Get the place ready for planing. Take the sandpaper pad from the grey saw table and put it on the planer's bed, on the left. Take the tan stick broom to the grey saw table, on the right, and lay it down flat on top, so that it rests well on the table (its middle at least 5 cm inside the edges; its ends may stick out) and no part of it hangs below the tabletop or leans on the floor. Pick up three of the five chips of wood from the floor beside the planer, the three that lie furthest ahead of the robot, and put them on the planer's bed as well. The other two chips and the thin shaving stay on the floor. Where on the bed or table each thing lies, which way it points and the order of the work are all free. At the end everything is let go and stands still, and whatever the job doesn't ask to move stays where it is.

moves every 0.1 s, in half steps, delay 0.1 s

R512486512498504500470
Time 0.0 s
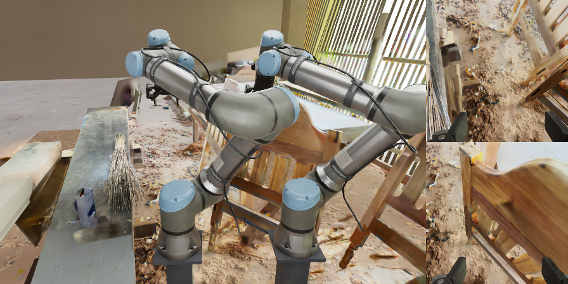C521 R550582557500589546600498504087 L452580558499587549600498504088

R526472527498508502470
R544450544495514503472
R552440551495516503490
R561430561493518503500
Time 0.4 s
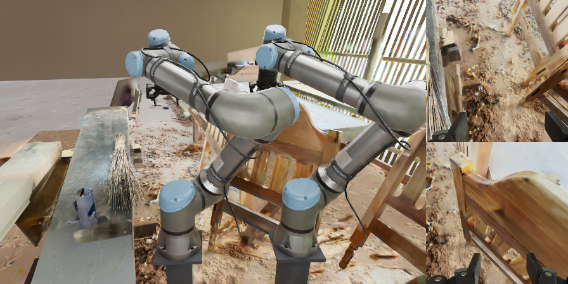C521 R556576562502590544600499498057 L452580558499587549600498504088

R563430563493518503500
R564428565493520505500
R565428563493520505500
R565428563493520503500
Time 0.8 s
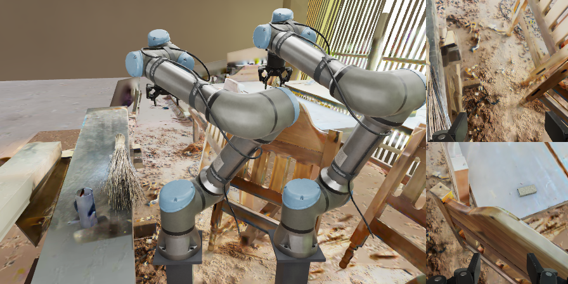C521 R567563574505592540599501486057 L452580558499587549600498504088

R565428563493518503500
R561430561495518503500
R559434558495518503500
R549446548495516503500
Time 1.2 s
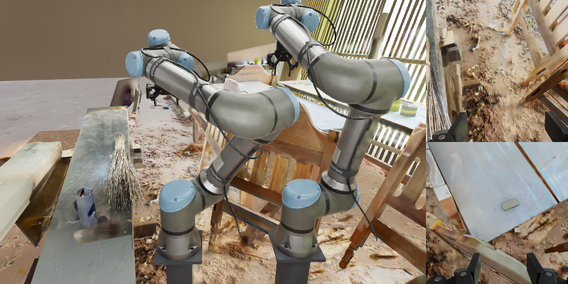C521 R578552584507593536597502476057 L452580558499587549600498504088

R542454541495512503500
R523476522498506502500
R511490510
hold
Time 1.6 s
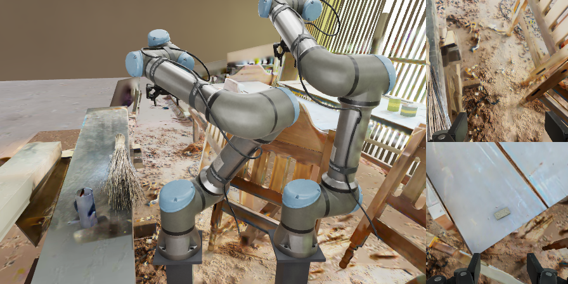C521 R585543591508594533595503468057 L452580558499587549600498504088

hold
hold
R501506506500504502500
R501528520495514507500
R503562543490530515500
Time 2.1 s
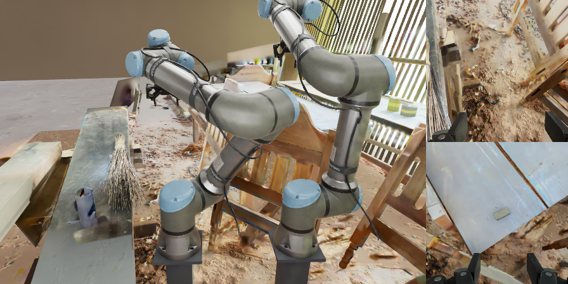C521 R585544592508594533594503467057 L452580558499587549600498504088

R506598562484546522500
R512626575479558527500
R518646578475568528500
R526660579473572530500
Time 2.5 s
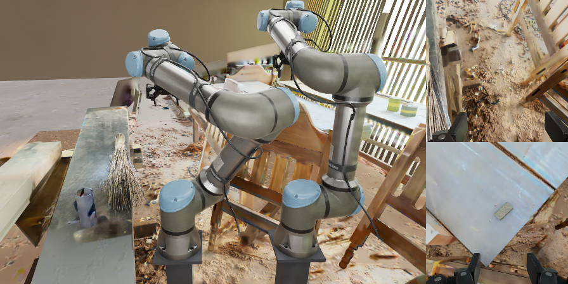C521 R587562603503598521579511440057 L452580558499587549600498504088

R533666572473576528500
R536666563471574528500
R537654549472570524500
R535634536474560520500
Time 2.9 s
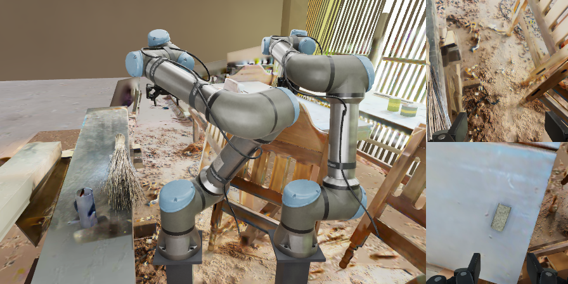C521 R592591616491599505541508409057 L452580558499587549600498504088

R528604525481546515500
R518566515489528508500
R509530508493512503500
R502510502
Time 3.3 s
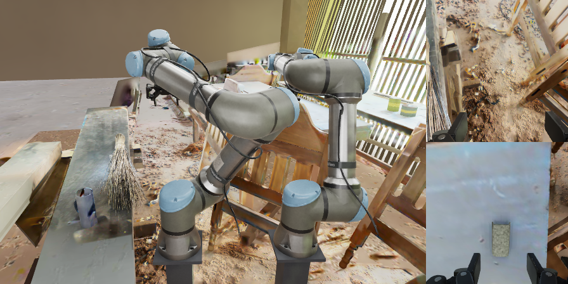C521 R597608620483599498515500401057 L452580558499587549600498504088

hold
hold
hold
R500514500
R498526500
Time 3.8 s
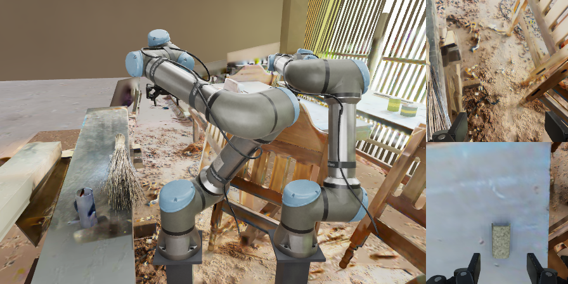C521 R597609620483599497515499401057 L452580558499587549600498504088

R498534500
R496534501
R496532501
R498524502
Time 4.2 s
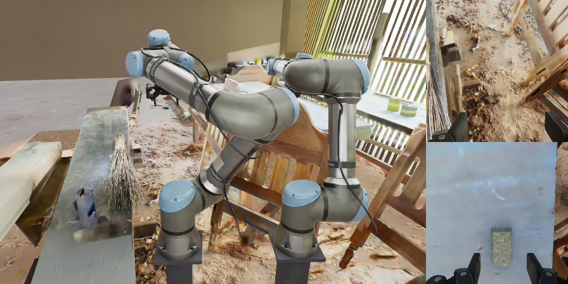C521 R597614620483599497515499401057 L452580558499587549600498504088

R498524500
R496528499
R494536499
R492534499
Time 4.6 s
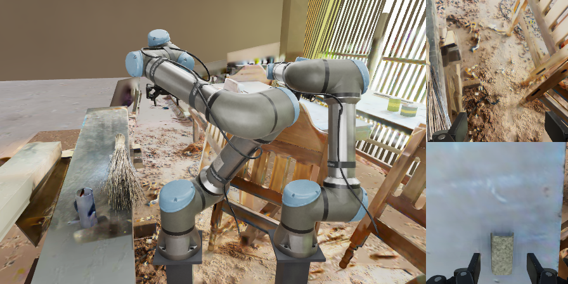C521 R596618620483599497515499401057 L452580558499587549600498504088

R494530499
R496518499502500500460
R498506500502500500460
R498500500500500500460
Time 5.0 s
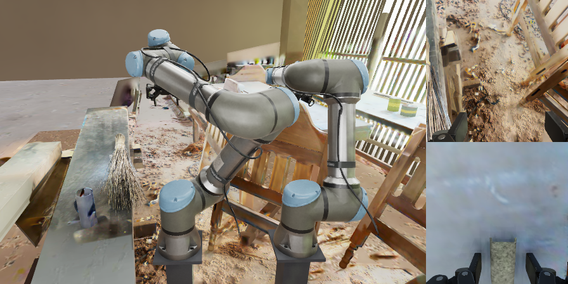C521 R595624620483599497515500401047 L452580558499587549600498504088

R500496500500500500461
R500498500500500500469
R500500500500500500470
R500500500500500500470
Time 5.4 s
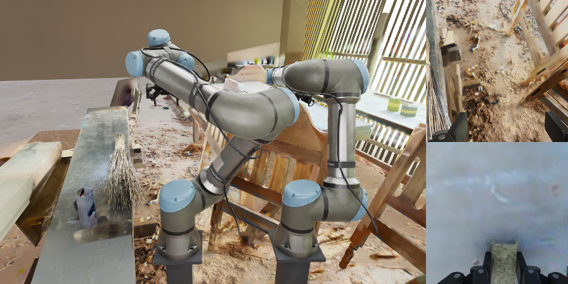C521 R595624620483599497515500401030 L452580558499587549600498504088

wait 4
R502484500
R502468500
R504446501
R506434501
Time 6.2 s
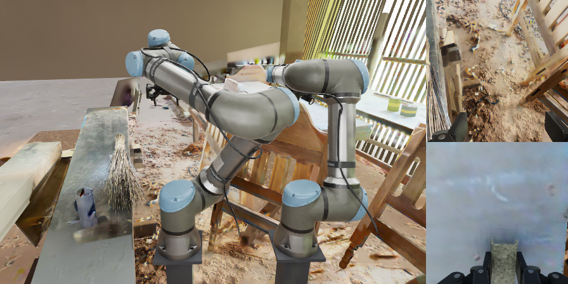C521 R596620620483599497515500401030 L452580558499587549600498504088

R508434501
R506442499
R504468499
R502484500
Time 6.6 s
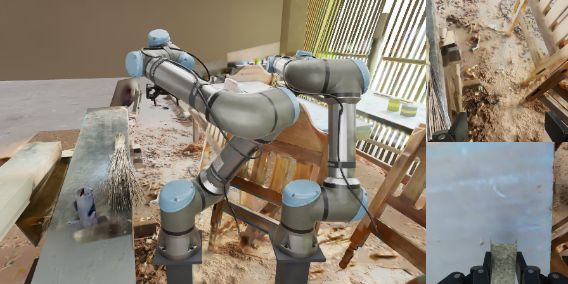C521 R597610620483599497515500401030 L452580558499587549600498504088

R500498500
hold
hold
hold
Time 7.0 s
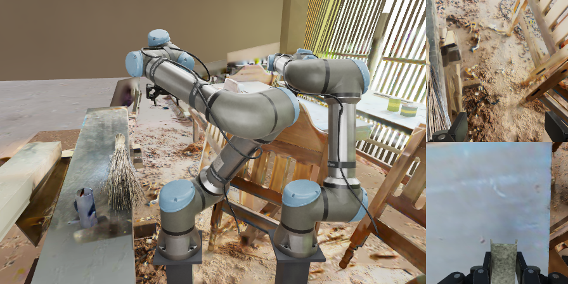C521 R597608620483599498515500401030 L452580558499587549600498504088

R500476500504492499490
R500450500507484495490
R505414497513474492490
R507398493516470488490
R522390477518468489490
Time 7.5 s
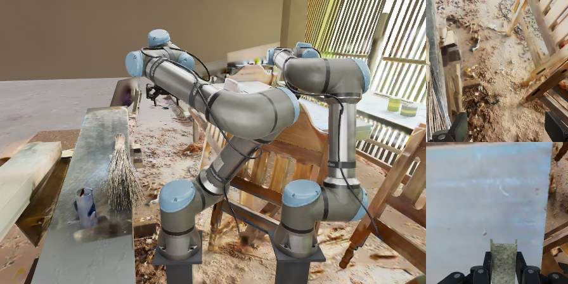C521 R597599620486599501525504403030 L452580558499587549600498504088

R532394465518466487490
R545404447518468489490
R552410440518468489490
R557416434516470490490
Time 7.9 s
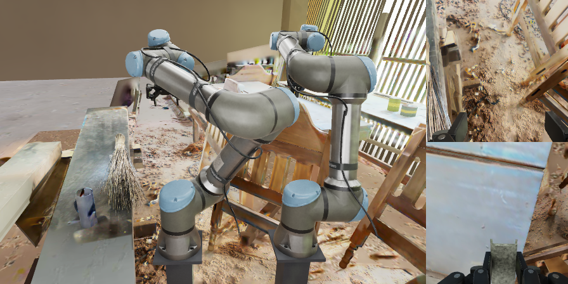C521 R603580613493599510545512412030 L452580558499587549600498504088

R558418432516470488490
R556420432516472488490
R556418432516472488490
R557420434516470490490
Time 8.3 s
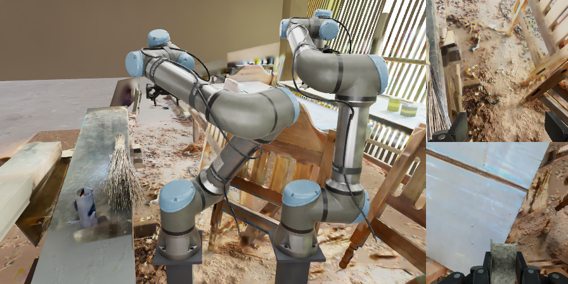C521 R613565601497598519562517423030 L452580558499587549600498504088

R557418434516470490490
R555420434516472490490
R551422437514474490490
R543434448512476490490
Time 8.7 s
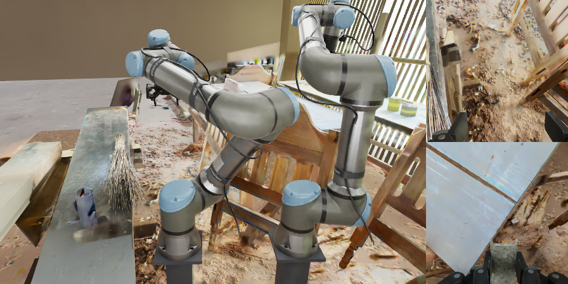C521 R624551589498596528576520438030 L452580558499587549600498504088

R535446457511480492490
R520470477507490497490
R508486489
hold
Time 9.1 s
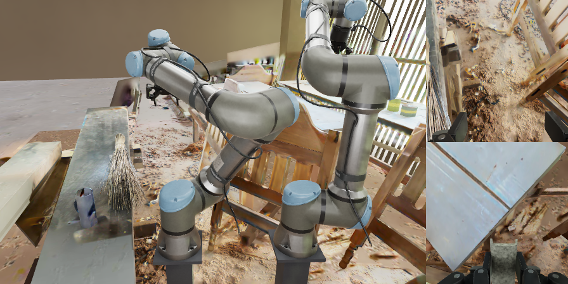C521 R629542582499594534583520447030 L452580558499587549600498504088

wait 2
L493500503498500500500
L478504509492496497500
L453510517483492493500
L429518527473488490500
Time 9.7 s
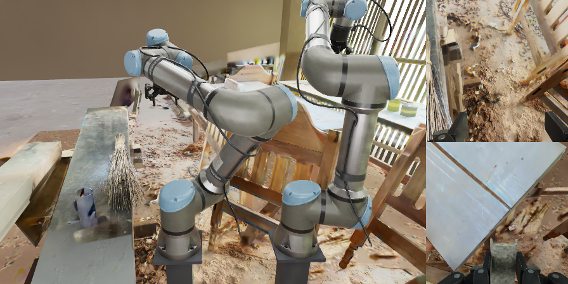C521 R629542582499594534583520447030 L449581558500588547600497506088

L407528536465486488500
L392540543461486488500
L381556550457484489500
L374570552453486488500
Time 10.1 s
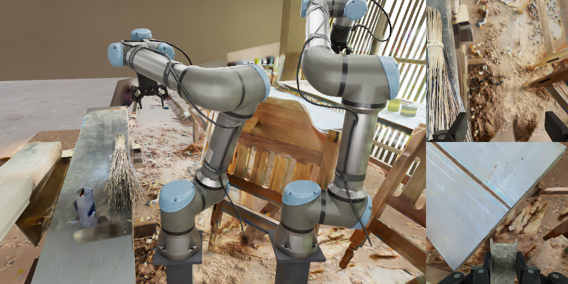C521 R629542582499594534583520447030 L432586565503596527599492515088

L372584554449486490500
L374596551449488490500
L383604550452488494500
L394606542456492495500
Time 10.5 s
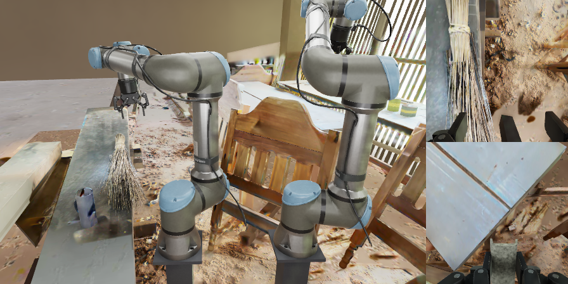C521 R629542582499594534583520447030 L409602575508600496596493526088

L409602536460494496500
L426592529466496497500
L446572522474498498500
L468546513484500499500
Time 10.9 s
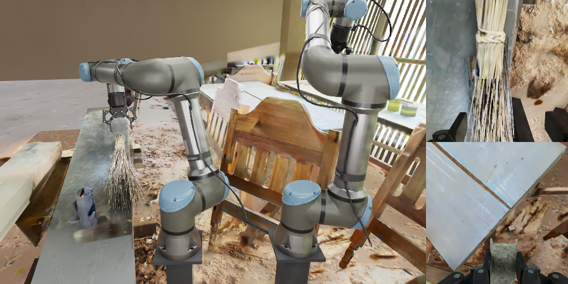C521 R629542582499594534583520447030 L393619581511596473595497531088

L485520506494500499500
L498506502
hold
hold
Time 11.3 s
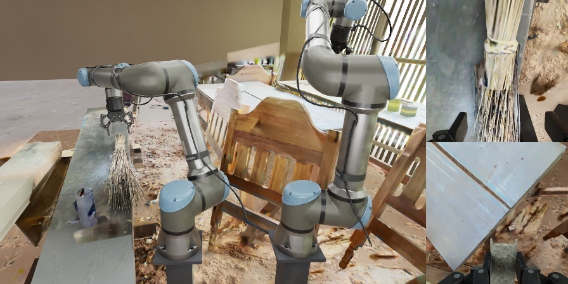C521 R629542582499594534583520447030 L390624582512594469595498531088

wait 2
L501510492
L501518484500502502500
L501526480
L499524480498504502500
L501522484
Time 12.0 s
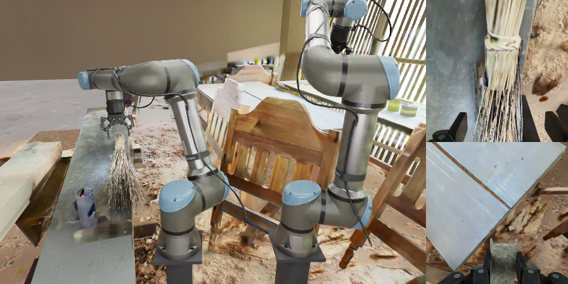C521 R629542582499594534583520447030 L390626580511594469595499531088

L501520482500504500500
L501522482
L500524478500504500500
L499526480
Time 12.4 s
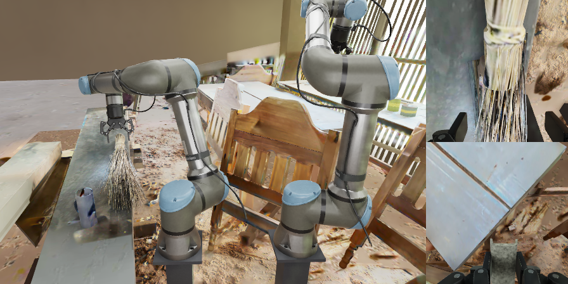C521 R629542582499594534583520447030 L390631576511594468596499529088

L499522482500504502500
L500522486
L502524488
L504530490
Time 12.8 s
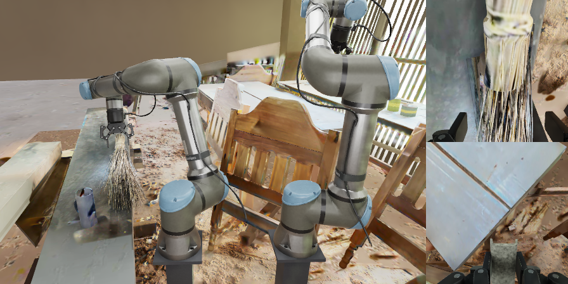C521 R629542582499594534583520447030 L390636573509594468596500527088

L504530490
L502524490
L502524490
L502526490
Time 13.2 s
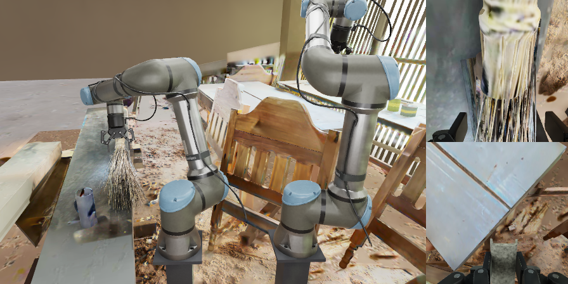C521 R629542582499594534583520447030 L391641572509594468596500527088

L502530488
L502532488
L502526490
L501514494500500500460
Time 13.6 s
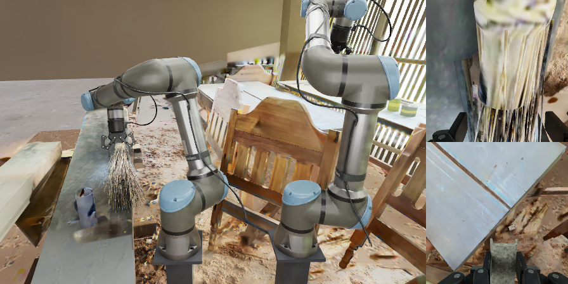C521 R629542582499594534583520447030 L392646570509594468596500527088

L498504498500500500460
L498500500500500500460
L502500500500500500460
L502500500498500500460
